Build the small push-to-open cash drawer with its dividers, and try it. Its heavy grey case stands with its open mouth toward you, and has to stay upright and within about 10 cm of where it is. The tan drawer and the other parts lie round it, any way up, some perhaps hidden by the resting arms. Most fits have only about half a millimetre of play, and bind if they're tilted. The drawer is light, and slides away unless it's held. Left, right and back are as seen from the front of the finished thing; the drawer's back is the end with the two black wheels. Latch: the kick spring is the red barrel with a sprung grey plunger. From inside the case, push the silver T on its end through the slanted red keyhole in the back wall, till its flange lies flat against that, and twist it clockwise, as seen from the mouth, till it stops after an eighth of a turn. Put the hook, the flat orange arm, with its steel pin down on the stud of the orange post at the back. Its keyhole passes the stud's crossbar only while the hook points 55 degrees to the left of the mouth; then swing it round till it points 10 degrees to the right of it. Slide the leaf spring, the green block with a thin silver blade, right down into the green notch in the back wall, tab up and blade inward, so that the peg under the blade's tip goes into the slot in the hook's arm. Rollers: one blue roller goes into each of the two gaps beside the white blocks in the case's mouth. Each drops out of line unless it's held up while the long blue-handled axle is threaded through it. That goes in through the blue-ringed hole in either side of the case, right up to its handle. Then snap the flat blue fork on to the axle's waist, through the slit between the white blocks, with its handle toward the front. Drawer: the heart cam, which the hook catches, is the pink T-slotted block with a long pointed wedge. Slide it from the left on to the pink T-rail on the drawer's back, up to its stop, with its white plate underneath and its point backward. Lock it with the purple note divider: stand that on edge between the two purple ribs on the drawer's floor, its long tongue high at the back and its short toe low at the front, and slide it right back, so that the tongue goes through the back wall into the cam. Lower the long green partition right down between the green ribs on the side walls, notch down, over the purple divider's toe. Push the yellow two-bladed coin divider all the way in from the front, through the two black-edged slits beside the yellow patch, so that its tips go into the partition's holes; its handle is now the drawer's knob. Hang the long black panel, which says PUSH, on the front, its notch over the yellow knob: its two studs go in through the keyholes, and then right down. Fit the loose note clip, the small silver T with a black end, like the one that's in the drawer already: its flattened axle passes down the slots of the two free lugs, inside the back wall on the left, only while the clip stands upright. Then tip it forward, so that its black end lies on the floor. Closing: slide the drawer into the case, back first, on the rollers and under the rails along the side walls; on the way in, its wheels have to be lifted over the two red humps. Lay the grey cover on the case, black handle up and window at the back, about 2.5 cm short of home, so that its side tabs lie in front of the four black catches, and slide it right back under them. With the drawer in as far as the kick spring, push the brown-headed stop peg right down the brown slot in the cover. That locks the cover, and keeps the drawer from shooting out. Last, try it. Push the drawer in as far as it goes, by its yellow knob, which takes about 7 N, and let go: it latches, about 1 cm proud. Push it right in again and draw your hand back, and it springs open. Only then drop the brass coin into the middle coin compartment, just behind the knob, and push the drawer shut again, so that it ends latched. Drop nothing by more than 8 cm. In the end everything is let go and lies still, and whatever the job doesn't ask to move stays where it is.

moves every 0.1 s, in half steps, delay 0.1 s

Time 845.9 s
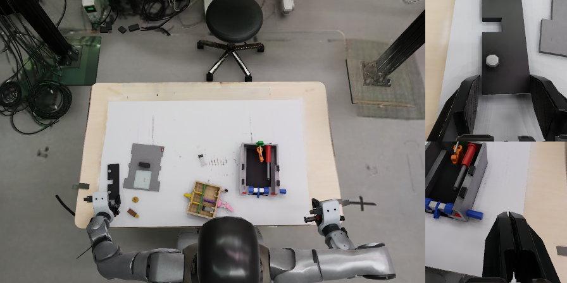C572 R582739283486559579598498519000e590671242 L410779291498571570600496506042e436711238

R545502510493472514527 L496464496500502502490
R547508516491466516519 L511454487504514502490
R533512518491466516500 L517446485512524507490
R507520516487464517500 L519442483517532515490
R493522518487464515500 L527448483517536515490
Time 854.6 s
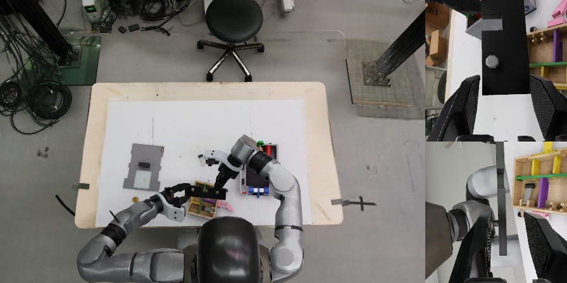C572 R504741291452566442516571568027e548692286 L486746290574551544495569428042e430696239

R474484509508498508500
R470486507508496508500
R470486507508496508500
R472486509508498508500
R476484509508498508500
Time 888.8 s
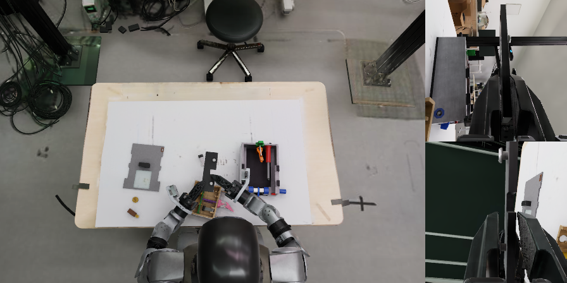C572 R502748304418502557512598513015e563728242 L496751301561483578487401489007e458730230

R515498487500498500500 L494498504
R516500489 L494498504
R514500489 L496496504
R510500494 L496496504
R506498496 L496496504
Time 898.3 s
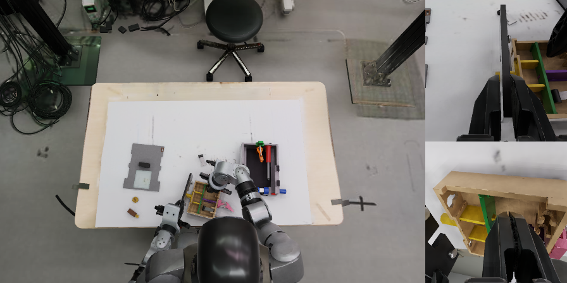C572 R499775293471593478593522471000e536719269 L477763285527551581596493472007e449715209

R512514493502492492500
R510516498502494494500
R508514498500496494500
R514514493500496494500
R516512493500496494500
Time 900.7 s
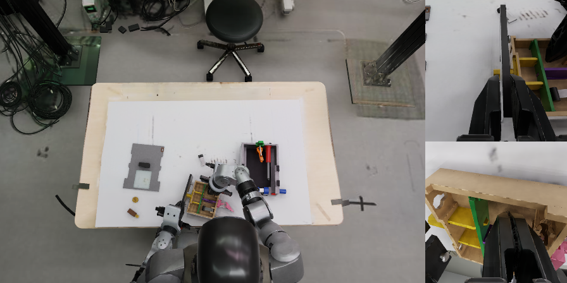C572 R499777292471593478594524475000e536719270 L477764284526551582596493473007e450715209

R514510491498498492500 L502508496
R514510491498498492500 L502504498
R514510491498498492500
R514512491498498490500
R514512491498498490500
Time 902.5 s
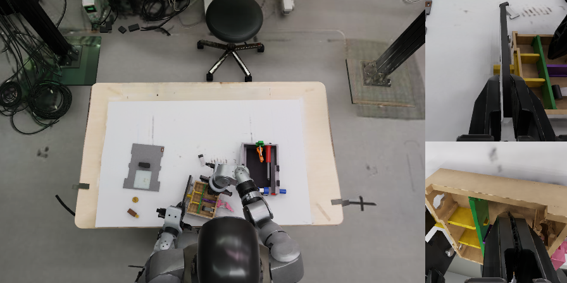C572 R499777292471593478594524475000e536719270 L477766284524551582597493476007e451716209

R514510491498498492500 L502508500
R514510491498498492500 L502508500
R514510493498498490500 L502510500
R516512491498498490500 L502508500
R516512491498498490500 L500504500
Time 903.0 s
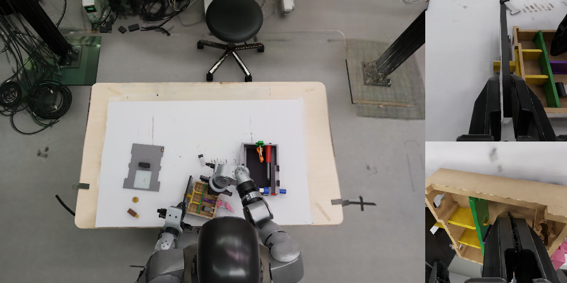C572 R499777292471593478594524475000e536719270 L478768284524551582597493476007e452717209

R514510493498498492500
R516512493498498492500
R514510491498498492500
R516512491498498490500
R516510491498498490500
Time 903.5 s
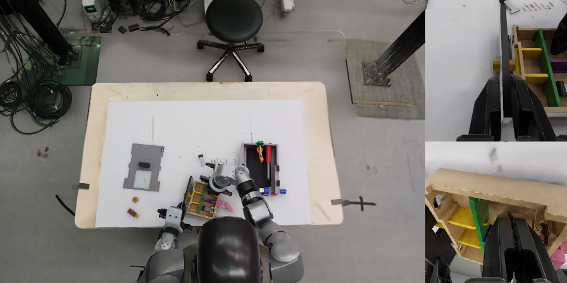C572 R499777292471593478594524475000e536719270 L478768283524551582597493476007e452717209

R514510491498498490500
R516510493498498490500
R516512493498498490500
R514510491498498492500
R514512491498498492500
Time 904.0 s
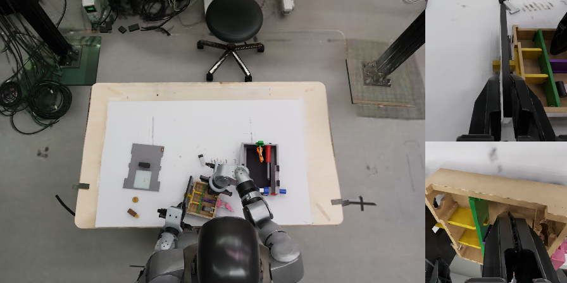C572 R499777292471593478594524475000e536719270 L478768284524551582597493476007e452718209

R514510491498498492500
R514510491498498492500
R514510491498498492500
R514512491498498492500 L504500500
R514512491498498492500 L506500498
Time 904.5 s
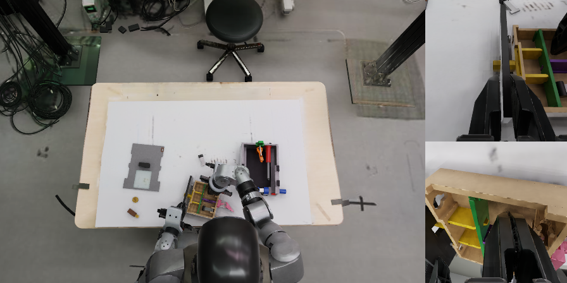C572 R499777292471593478594524475000e536719270 L478768284524551582597493476007e452718209

R514510491498498492500 L510500498
R516512491498498490500 L512500495
R516512491498498490500 L510500498
R514510491498498492500 L506500498
R514510491498498492500 L504500498
R514510491498498492500 L504500498
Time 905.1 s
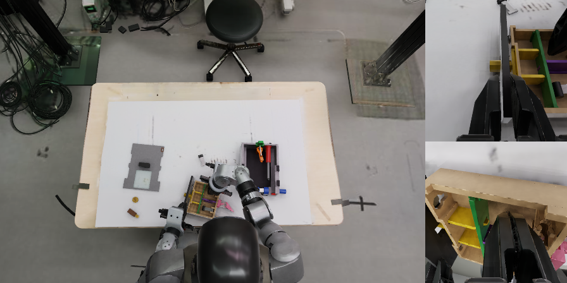C572 R499777292471593479594524475000e536719270 L479768283524551583597493476007e453718209

R514512491498498490500 L504500498
R516512491498498490500 L504500498
R516512493498498490500 L504500498
R516510493498498492500
R516512491498498492500
R514510491498498492500
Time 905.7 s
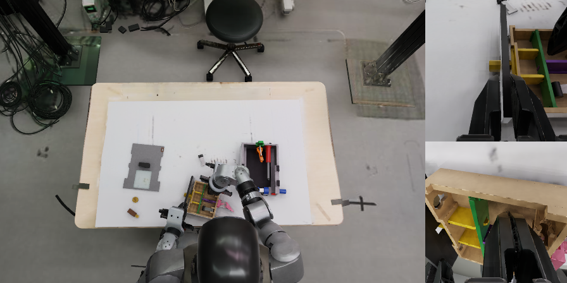C572 R499777292471593478594524475000e536719270 L479768283524551582597493476007e453718209

R514510491498498490500
R514510491498498492500
R516512493498498490500
R514510491498498492500
R514512491496498492500
R514510493498498492500
R516512491498498490500
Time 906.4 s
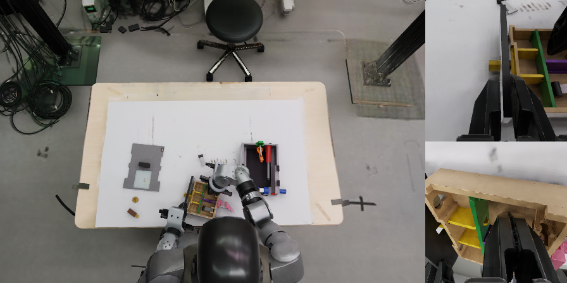C572 R499777292471593478594524475000e536719270 L479768283524551582597493476007e453718209

R516512491498498490500
R514510491498498492500
R514512491498498492500
R514510491498498492500 L504500500
R514510491498498490500 L508500498
R514510491498498490500 L510500498
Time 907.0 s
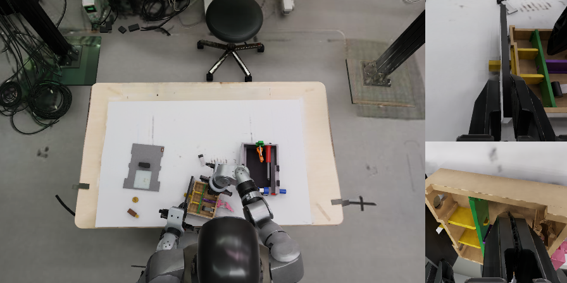C572 R499777292471593478594524475000e536719270 L479768283524551583597493476007e453718209

R516512493498498490500 L510500498500500498493
R514512491498498492500 L506500498
R514512491498498492500
R516512491498498492500
R516512491498498492500
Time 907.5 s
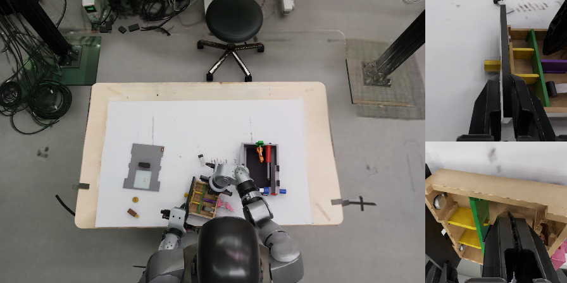C572 R499777292471593478594523475000e536718270 L481768283524551582597493476007e454718209

R514510491498498492500
R514512491498498490500
R514512491498498490500
R516512491498498492500
R516512491498498490500
R514512491498498492500
R516512491498498490500
R514510491498498492500
R516512491498498490500
R514510491498498492500
R516512493498498492500
R514510491498498492500
R516512491498498492500
R514512491498498490500 L502502500
R512510491498498492500 L502504500
R516512491498498490500 L502506500
R514510491498498492500 L502506502
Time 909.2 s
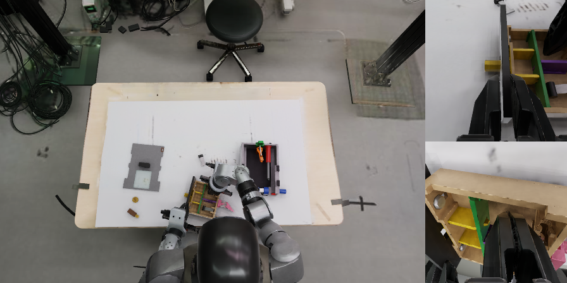C572 R499777292471593478594523475000e536718270 L481768283524551583597493477007e454718209

R514510493498498492500 L502506500
R514510491498498492500 L502506496
R514512491498498492500 L502508498
R514510491498498492500 L502508502
R514512491498498492500 L502510500
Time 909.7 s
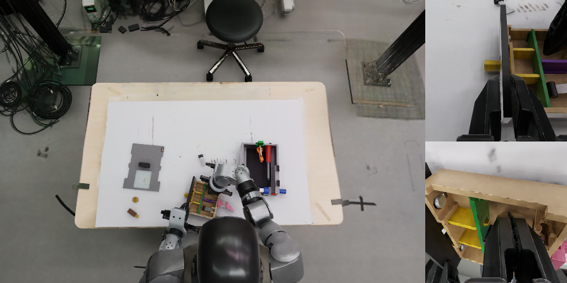C572 R499777292471593478594523475000e536718270 L481768283524550583597493477007e454718209

R514510491498498492500 L500510496
R514512491498498492500 L500510496
R514512491498498492500 L500512498
R514512491498498492500 L502514498
R514512491498498490500 L502516498
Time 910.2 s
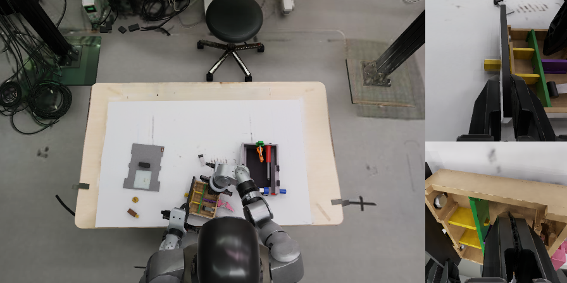C572 R499777292471593478594523475000e536719270 L481769283524549584597492477007e454719209

R514512489498498490500 L500516496
R516512489498498490500 L500516496494502502493
R514510489498498492500 L500516496494502502494
R514510489496498492500 L500516496494502502494
R512512489496498492500 L500516494494502502493
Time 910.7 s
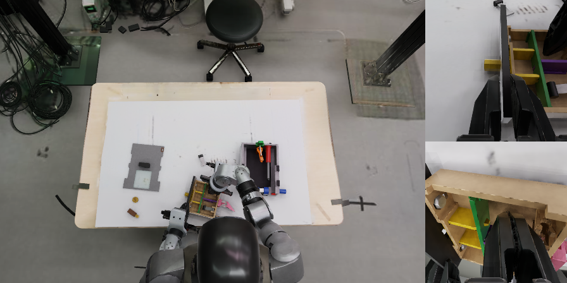C572 R499777292471593479594523475000e537719270 L481769283524548584597492477007e455719209

R514512489496498492500 L500516494494502502494
R514512489498498492500 L500516494492502502493
R513512487498496492500 L500516494492502502494
R514512489498498492500 L500516494492502502493
R514512489496498492500 L500516494494502502493
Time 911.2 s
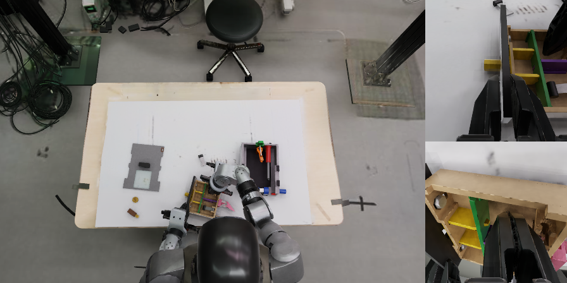C572 R499777292471593479594523475000e537719270 L481769283524548584597492476007e455719209

R514512489496498492500 L500516494494502502493
R513512487496498492500 L500516494494502502493
R513512487498498492500 L500516494494500502494
R514512489498498492500 L500516494494500502494
R512510489496498492500 L500516494492502502494
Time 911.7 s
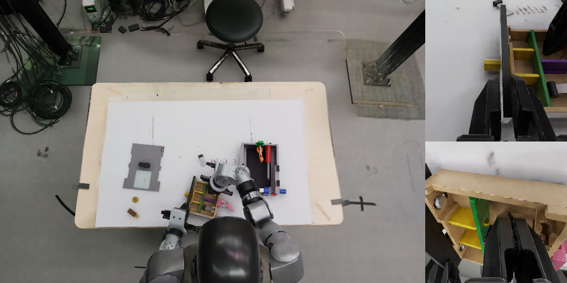C572 R499777292471593479594524475000e537719270 L481769283524548584597492476007e455719209

R511512487496498492500 L498516494492502502493
R513512487496498492500 L500516494492502502493
R511512487496496492500 L500516494494502502493
R511512487496496492500 L500516496494502502494
R513512487496498490500 L500516496492500504494
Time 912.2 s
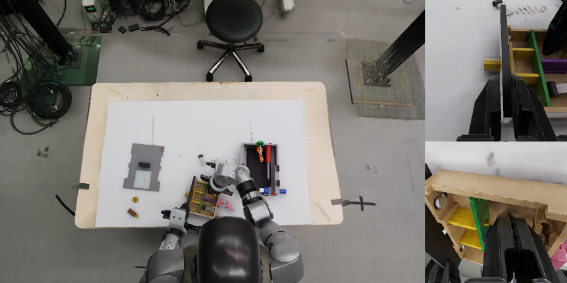C572 R499777292471593479594523475000e537719270 L481769283525548584597492476007e455719209

R513512487498498492500 L502518496490500504493
R514512489498498492500 L502518496492500504494
R511510487498496492500 L502518496492500502493
R511512485496496492500 L502518496494502502494
R511510487496498492500 L500518494492502502494
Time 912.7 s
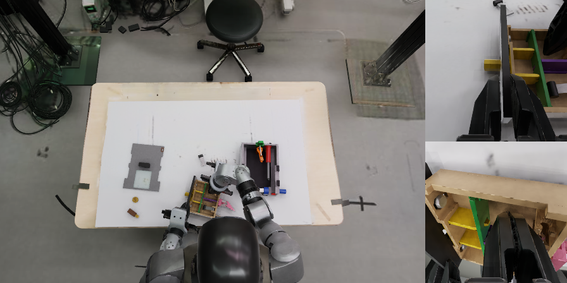C572 R500777292471594479594523475000e537719270 L481769284524549584597493477007e455719209

R511512487496498492500 L500518494492502502494
R509512488496498492500 L500518494492502502493
R511512485496496492500 L500518494492500502494
R511512485496496492500 L500518494492500502494
R511512485496496492500 L500518494492502502494
